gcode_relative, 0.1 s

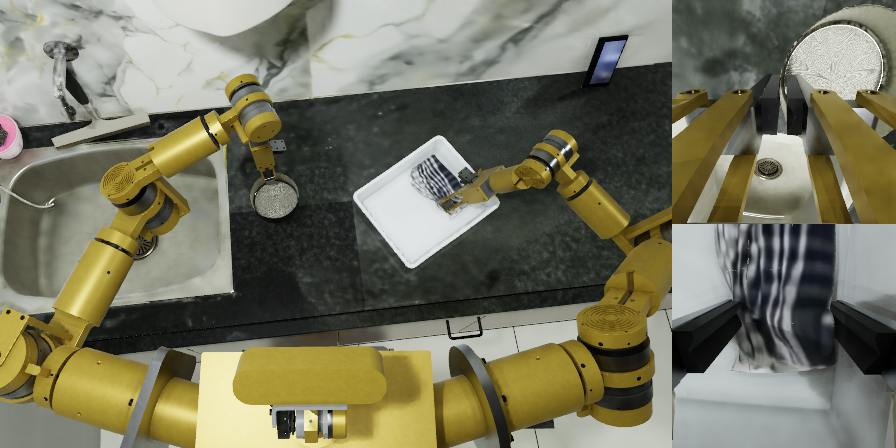R 477 -326 13, 26 22 -94, 64 -77 -1, 70. L 484 134 122, -1 0 -100, -95 -30 1, 5. Camera -34 -29 1328, 31 0 -95, -1 -100 -1

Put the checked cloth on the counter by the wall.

T1 G91 G1 X-0.2 Y-0.5 Z1.8 A0.0 B0.0 C0.0 S56.6
T2 G91 G1 X0.0 Y0.0 Z0.0 A0.0 B0.0 C0.0 S0.0
